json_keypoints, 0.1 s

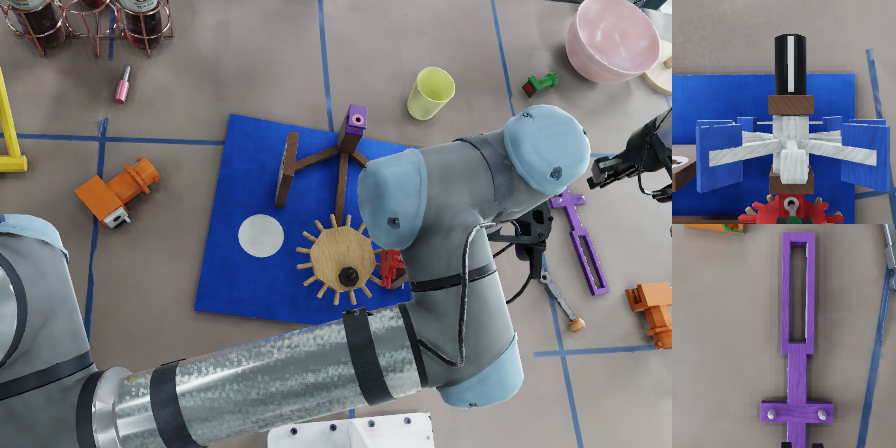R 493 -478 101, 0 0 -100, -14 99 0, 17. L 348 -71 188, 2 3 -100, -98 17 -1, 12. Camera 152 199 850, 32 -22 -92, -8 -98 20
{"right": {"points": [493.1, -477.6, 220.9, 495.9, -496.3, 100.9, 490.6, -459.4, 100.8]}, "left": {"points": [346.3, -73.8, 308.4, 332.2, -67.8, 188.3, 364.1, -73.4, 188.6]}}

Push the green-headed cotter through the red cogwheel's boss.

{"left": {"points": [346.5, -75.9, 304.7, 338.7, -70.8, 184.6, 358.4, -74.3, 184.9]}}
